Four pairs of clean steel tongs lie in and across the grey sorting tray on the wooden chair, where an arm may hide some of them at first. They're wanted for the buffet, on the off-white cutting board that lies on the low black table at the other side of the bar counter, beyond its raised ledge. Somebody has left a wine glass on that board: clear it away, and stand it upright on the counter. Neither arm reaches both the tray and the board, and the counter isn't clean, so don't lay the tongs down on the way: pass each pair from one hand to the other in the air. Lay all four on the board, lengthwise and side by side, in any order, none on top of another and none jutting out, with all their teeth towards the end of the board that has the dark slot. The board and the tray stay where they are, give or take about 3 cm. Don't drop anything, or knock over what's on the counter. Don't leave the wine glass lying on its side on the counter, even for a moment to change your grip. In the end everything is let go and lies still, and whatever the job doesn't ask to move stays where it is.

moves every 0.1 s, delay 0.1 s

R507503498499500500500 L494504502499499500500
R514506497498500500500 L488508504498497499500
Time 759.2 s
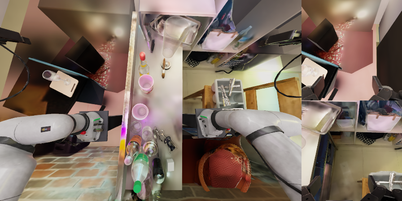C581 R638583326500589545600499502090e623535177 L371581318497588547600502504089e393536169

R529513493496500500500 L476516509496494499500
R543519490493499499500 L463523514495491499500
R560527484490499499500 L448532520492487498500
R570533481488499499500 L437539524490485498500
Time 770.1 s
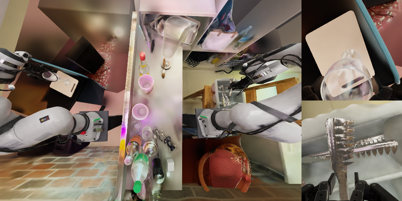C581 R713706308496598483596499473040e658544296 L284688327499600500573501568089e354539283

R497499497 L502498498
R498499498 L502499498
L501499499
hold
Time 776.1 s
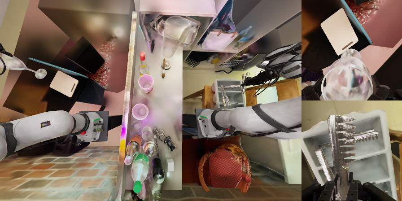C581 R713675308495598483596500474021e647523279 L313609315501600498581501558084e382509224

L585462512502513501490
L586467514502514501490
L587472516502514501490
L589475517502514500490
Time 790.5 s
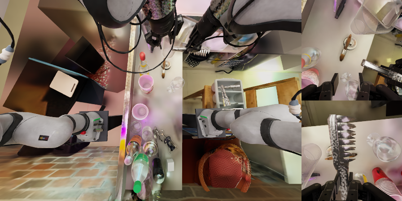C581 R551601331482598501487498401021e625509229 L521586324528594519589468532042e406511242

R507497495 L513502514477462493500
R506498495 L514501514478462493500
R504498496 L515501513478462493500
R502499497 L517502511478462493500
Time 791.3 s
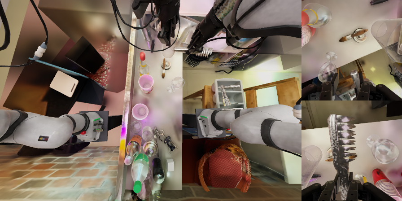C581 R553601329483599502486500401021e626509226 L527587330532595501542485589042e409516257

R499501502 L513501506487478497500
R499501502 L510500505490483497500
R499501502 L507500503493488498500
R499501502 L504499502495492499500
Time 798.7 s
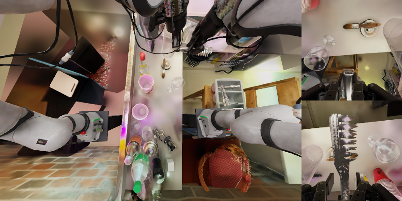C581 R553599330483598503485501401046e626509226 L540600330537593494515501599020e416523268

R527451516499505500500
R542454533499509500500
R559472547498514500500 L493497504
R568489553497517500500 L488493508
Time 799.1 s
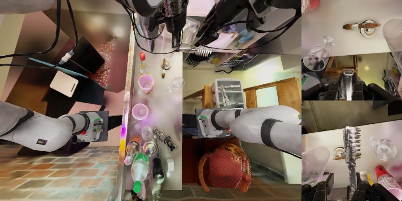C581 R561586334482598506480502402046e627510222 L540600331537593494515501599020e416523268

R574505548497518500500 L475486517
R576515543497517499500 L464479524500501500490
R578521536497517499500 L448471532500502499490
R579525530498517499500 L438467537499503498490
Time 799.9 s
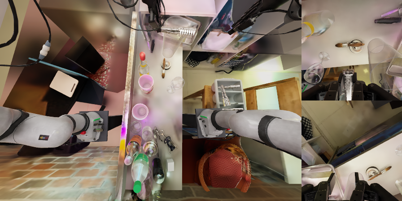C581 R610592353484598512443501418041e627509226 L512589350535594495517499599020e407518265

R581541506499515500500 L425481533498503497490
R580544503499514500500 L425484531499503497490
R579549498498514499500 L424489530499504496490
R577552494498514499500 L423492528499504496490
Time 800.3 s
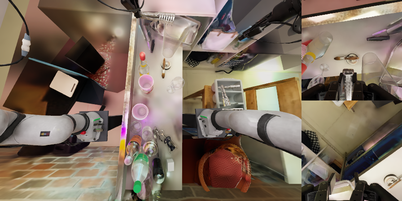C581 R635603354486598515429500430040e628509228 L487584362534594494519499598020e401517263

R575555490498514499500 L421496525498504496490
R573557487499513500500 L421499524498503497490
R571559484499513500500 L421504521499503497490
R570561481498513500500 L422507518499504496490
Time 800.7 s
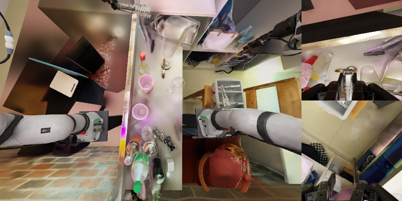C581 R658617350489598517418501443040e630509233 L460584371533594493522500598020e395516264

R566562478498513500500 L422513514499504496490
R564564477499513501500 L422517511499504496490
R561565474499513501500 L423524508499503495490
R559567471499513501500 L424529505499503495490
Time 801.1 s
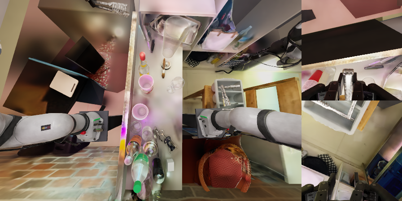C581 R676632343492598518411501454040e633509239 L436587376532594492525500597020e391516264

R555568465499514501500 L425534503499503495490
R552569460499514501500 L426537501499504495490
R544568451499514500500 L427540500499504496490
R537568444498513500500 L428542499499504496490
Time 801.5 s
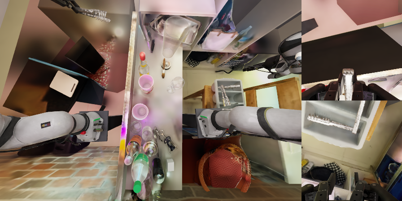C581 R692650332493598520405500468040e638510250 L410595378532594491527500596020e386516265

R520563435498512500500 L428544498499503496490
R505558429498511500500 L427546497500503497490
R491551428498509499500 L426548496500504498490
R482545428498508499500 L425550495501504498490
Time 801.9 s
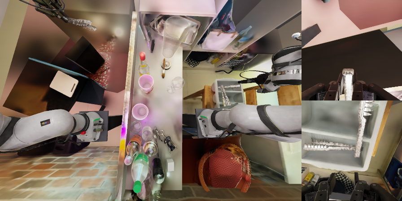C581 R700668314496598521401500483040e643514261 L386606376534593489529501596020e380518268

R482541439498506500500 L425551494501504499490
R484538449498505500500 L425552493501503499490
R492535469498503500500 L425553491501503499490
R497532483 L425553490501504499490
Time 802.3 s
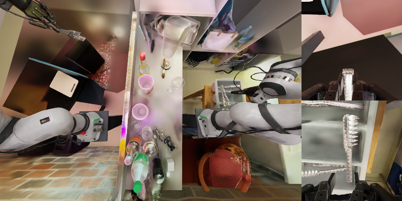C581 R693681292498598522400500492040e648516265 L359620372535593487532501595020e372522272

R501525495 L425554488501504500490
R504518502 L426553488501504500490
R505512505 L426553487501504499490
R505509505 L427554485502504499490
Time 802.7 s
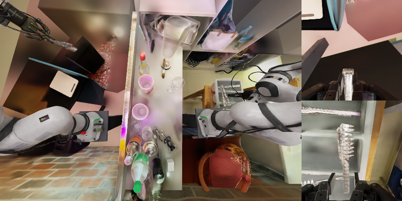C581 R692686288498598520400499493040e651519270 L337635365534593486535502594020e364527276

R505507504 L427555483502504499490
R504506503 L427556480501504499490
R502505501 L428557477501504500490
R500504500 L429557476501504500490
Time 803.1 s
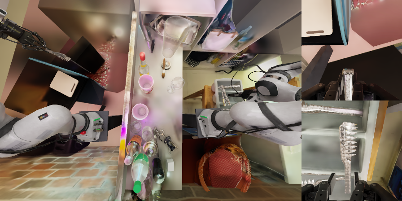C581 R693687289499598520400500493040e652520272 L315649357534593485537501593020e355535279

R500502500 L430558475501504500490
L431558473501504499490
L430558472502503499490
R500498500 L430559472502503499490
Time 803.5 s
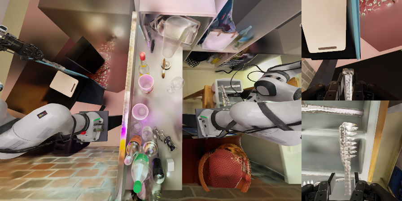C581 R693688289498598519400500492040e653521273 L294663346533593484540502592020e345544281

R500498500 L433565473502503499490
R499498500 L436570475501504500490
R499498500 L449580482501503500490
R499498500 L459588489501503500490
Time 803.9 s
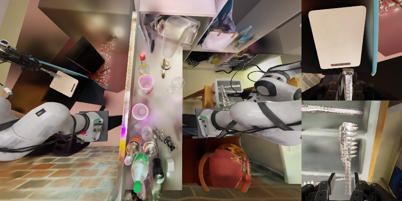C581 R693688289498598519400500493040e653521273 L275679336534593484541501591020e335558281

R499498500 L474585497502503500490
R499498500 L484580502
R499498500 L491562505
R499498500 L494547506
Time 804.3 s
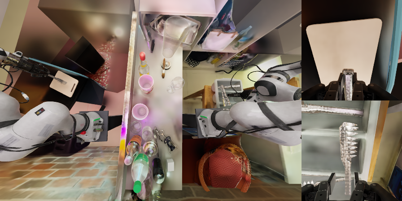C581 R693688289498598519400500493040e653521273 L268699332533593483542502591020e328574282

R499498500 L495528505
R499498500 L495516505
R499498500 L496510503
R499498500 L498508502
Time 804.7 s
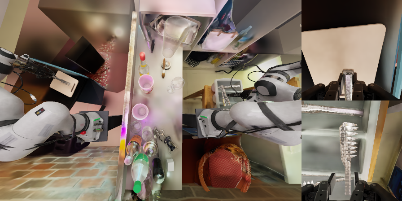C581 R693688289498598519400500492040e653521273 L267708333532593483543502590020e327583283

R499498500 L499509500
R499498500 L501510499
R499498500 L501510499
L501508501
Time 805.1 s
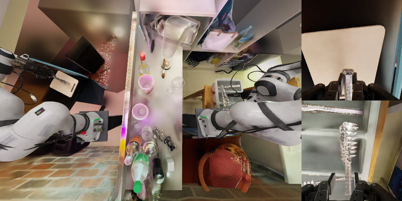C581 R693688290498598519400500492040e653521273 L267709333532593483544501590020e327584283

L500505503
L499502503
L499500503
L499499501
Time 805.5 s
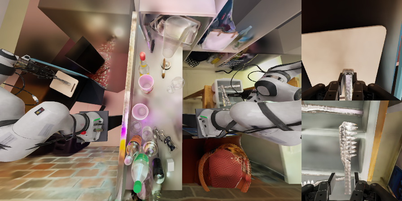C581 R693688290498598520400500493040e652521272 L267711333533593484544500590020e327586282

L500499500
hold
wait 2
R500506502 L500505500499499499490
R499512505 L499510501499499498490
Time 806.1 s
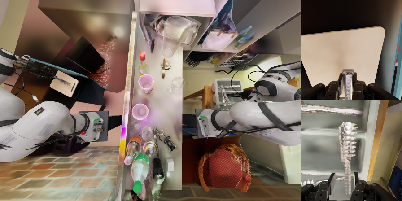C581 R693688290498598520400500493040e652521272 L266710334533593484544499590020e326587282

R498521507 L498518502
R499529508 L498523501498499497490
R501537508 L499523501498499498490
R502542507496499500500 L499520501
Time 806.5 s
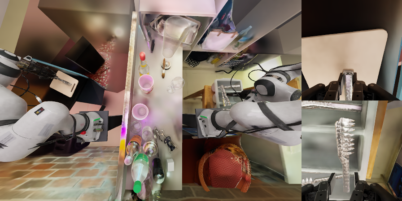C581 R692689291499597523400500493040e653522274 L266715334534593484544499590020e326592282

R503541505496499500500 L500515502
R503538503495499500500 L501509502
R503534502496499500500 L501504501
R503530502496500500500 L501502501
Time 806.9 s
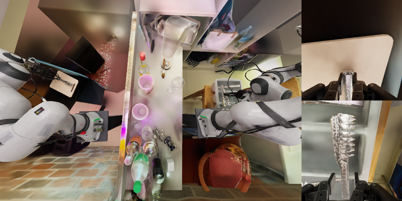C581 R691696293499597523400500493040e656528281 L265721334534593484545499590020e326600281

R502526502496500500500
R502524501496500500500 L502499500
R502520500496499500500 L503499500498498498490
R501518499497499500500 L504498499498498498490
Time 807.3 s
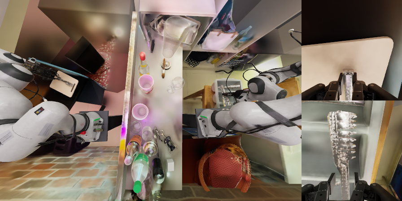C581 R692700294499597523400500493040e658531284 L265721334534593484545499589020e326603281

R501516499497499500500 L502499500e500504499
R501514498497499500500
R501513498497500500500 Le500498500
R502513498497500500500 Le500496501
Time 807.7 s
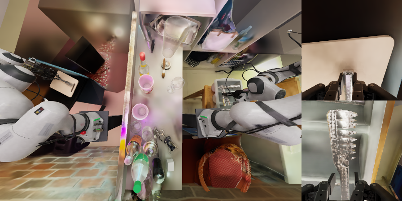C581 R692701294499597523400500493040e658532285 L266721334536592483543500590020e327605280

R501513498497500500500 Le500494501
R501511497497500500500 Le500492502
R501507497 Le500492502
R501503497 Le500492502
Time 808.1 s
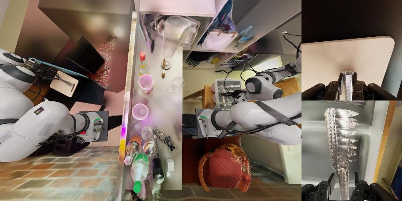C581 R692704294498598521400500492040e659535288 L266721334536592483543500590020e327606280

R502498498 Le500492502
R501496500 Le500492502
R501495500 Le500492502
R500495501 Le500492502
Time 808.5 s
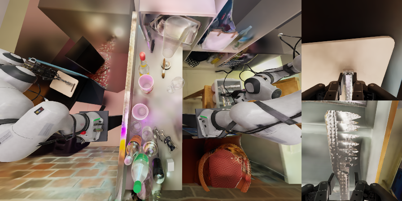C581 R692706294498598520400500492040e659536289 L266721334536592483543500590020e327606280

R499495501 Le500492502
R499495502 Le500492502
R499495502 Le500492502
R499495502 Le500492502
R498496502 Le499492502
R497497501 Le500492502
R496498499 Le499492502
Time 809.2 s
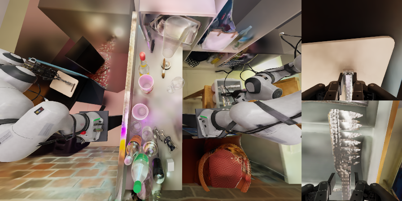C581 R693705294499598520400501493040e659536289 L266721334536592483543500590020e327606280

R496499498 Le500492502
R496500498 Le499492502
R497500499 Le499492502
Le499492502
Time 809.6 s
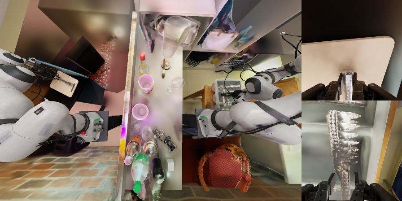C581 R692704294499598520400500493040e659535289 L266721334536592483543500590020e327606280

Le499492502
Le499492502
Le499492502
Le499492502
R501500500500499500460 L501499500500500500515e499492501
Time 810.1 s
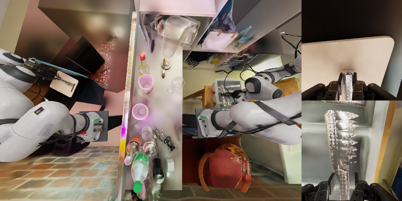C581 R692704294499598520400500493040e658535288 L266721334536592483543500590020e327606280

R501500500500499500460 L501499499500500500515e499492501
R501500500500499500460 L501499499500500500515
R501500500500499500475 L500500500500500500510
R501500500500499500480
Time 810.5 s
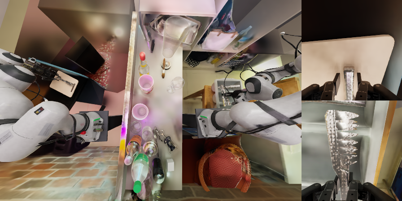C581 R692704294499598520400500493021e658535288 L266720334536592483543500590035e326605280

R501500500500499500480 L500502501e500497501
R501500500500499500480 L500503501e500498501
R501500500 L500503501
R500500500 L499502501e500498501
L499502501e500498501
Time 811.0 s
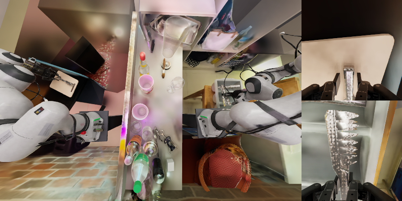C581 R692704294499598520400500492021e658535288 L266720334536592483543500590035e326604281

L499502501
R501500500 L499502501
L499502501
R500494500 L498497501
R500488500 L499491500
R500476500 L499481500e498469504
R499467499 L501470499
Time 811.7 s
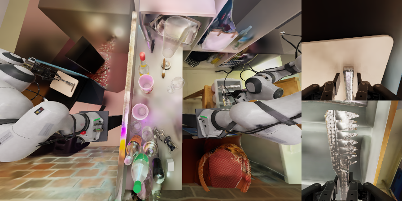C581 R692703294498598519400500491021e658534287 L266720334535592483543500590035e326603281

R498455500 L505456497
R497447500 L510446494
R496450500502503501490 L520435489
R495456500502503500490 L529427483
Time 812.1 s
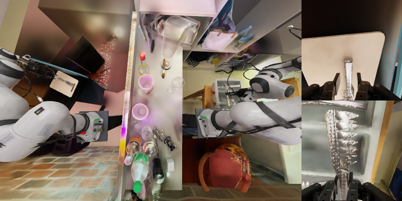C581 R694693294498598518400500490021e654526280 L265711335535592484543500590035e326592282

R494471498502502500490 L535424479
R494484497 L539423476
R495494497 L537431477
R497500497 L534440479
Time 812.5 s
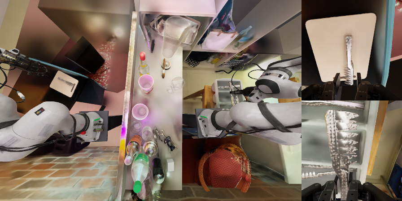C581 R693683294499598520400501491021e649519270 L272690333535592483543500590035e330568281

R499502498 L527455482
R499502499 L520467486
R500502499 L513481491
R500502499 L507491494
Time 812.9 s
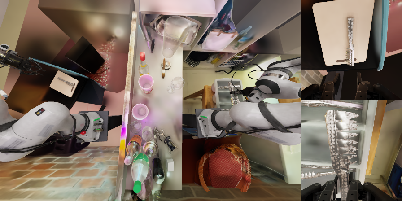C581 R692683294499598520400501492021e649518269 L279677329536592483543500590035e335552278

L503496497
L501498499
L500498500
L499497501
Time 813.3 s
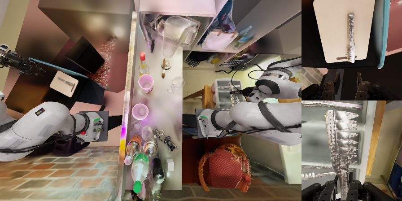C581 R692683294499598520400500492021e649518269 L281675327536591482543501590035e336549277

L499496501
L500496501
L500497501
hold
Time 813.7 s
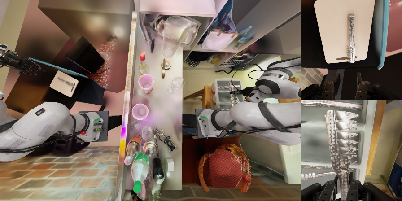C581 R692683294499598520400500492021e649518269 L280675327535592482543501590035e337549277

hold
hold
hold
hold
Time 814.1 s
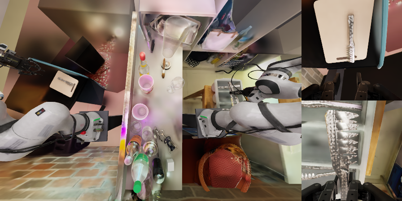C581 R692683294499598520400500492021e649518269 L280674327536592483543500590035e337548277

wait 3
R502494507 L505497503500500500506
R503489513500499500490 L511492506500500501506
R505478526501497500490 L523483513501499501506
R505467538502495500490 L533474518
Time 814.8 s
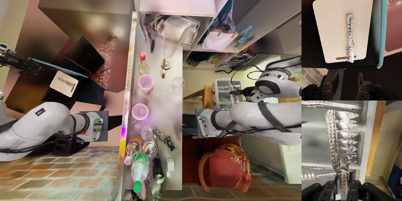C581 R693683294498598518400499491021e649518269 L281674328536592483543500590041e338547277

R502450553503493499490 L547463524500497502500
R498437562504492499490 L556455528499496502500
R488426565505490500490 L565450531499495503500
R478421564505489502490 L569448531500495503500
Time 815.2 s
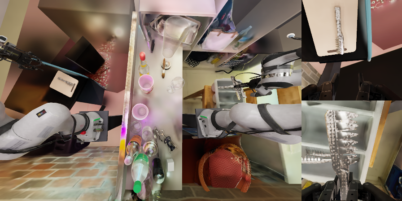C581 R696674309498599515401501483021e644515263 L293665336535592484543499590041e345540277

R468419558505487503490 L571448529500495502500
R462419553504486503490 L571449527500495502500
R454422546503485503490 L570450525499494502500
R447425542502485503490 L570451524499494502500
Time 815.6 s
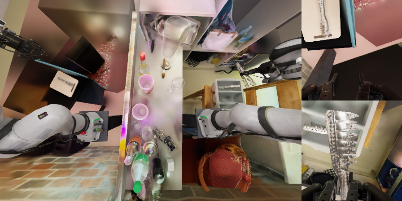C581 R689653327496598517405501470021e637510249 L314650347533593487541498591041e357529274

R440429536502484502490 L571451523499494502500
R435431532501484502490 L571450521498495502500
R431434526501483502490 L572450519498495502500
R428435522501483502490 L573450518498495502500
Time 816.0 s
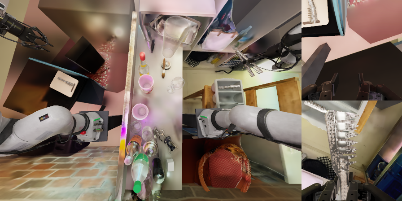C581 R672634340492598517411501455021e630509237 L335636356532594489539498592041e367522269

R426438518501482502490 L573451517498495502500
R424440515500482501490 L574452515498495502500
R421444510500481501490 L574453514498494502500
R418446507500481501490 L574453512498494502500
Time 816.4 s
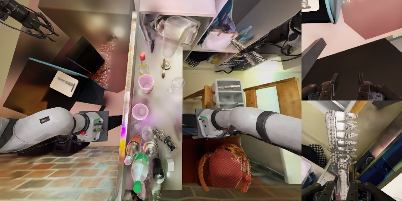C581 R650617347489598516421501439021e626509229 L358622363530595490536498593041e375517264

R415452502500480502490 L575454510498494502500
R413455498500480502490 L575454508498495502500
R410462492500479503490 L576455506498495502500
R407466488499479504490 L576456506498495502500
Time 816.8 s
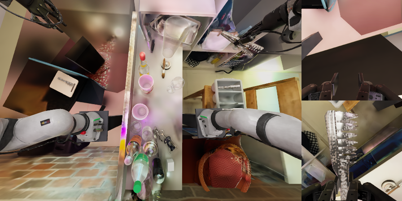C581 R626605350488598514435502424021e624510224 L381609367529595492533498594041e382514259

R405471482499479505490 L577457505498494503500
R404475478499479505490 L577458505498494503500
R405479473499479505490 L578460503498495503500
R406482469499478505490 L579462502498495502500
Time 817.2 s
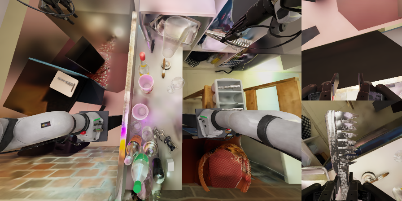C581 R603600348486598511450502414021e623510222 L403600369528596493531498595041e387512255

R409487464499478505490 L579465499498495502500
R413491461499478505490 L580467498498494503500
R426496461498481505490 L580471494498494503500
R437499463498483505490 L580474492498495503500
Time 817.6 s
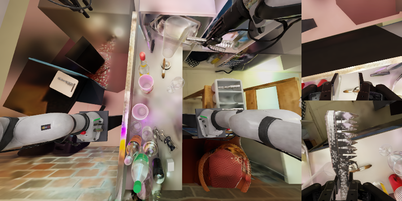C581 R574599338484598507471502404021e623510221 L432590368527596495528498596041e392512254

R454499470498486505490 L579479490498495504500
R466499476498489505490 L578484489499495505500
R478498484498492505490 L578489489499495505500
R486497489498494505490 L579493490500494505500
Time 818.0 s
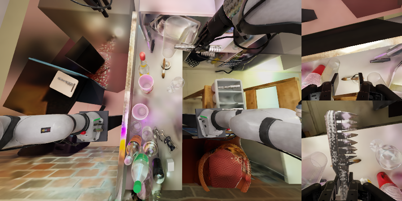C581 R561600331484599505481502402021e623510220 L458584361526596494525499597041e396512253

R490497493498496505490 L580497490500494504500
R491496494498496505490 L581499489500494504500
R491496494498496505490 L581501487500495503500
R491496494498496505490 L581501485500495503500
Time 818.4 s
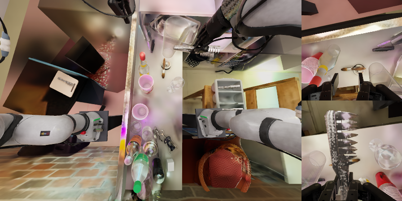C581 R560600330483599505483502402021e623510220 L482583352523597495523500597041e401513255

R493497494499497504490 L581502483500494503500
R496497495499498503490 L581502481500494503500
R499498496 L579503480501494502500e532519526
R501498497 L577504480501494502500e534521525
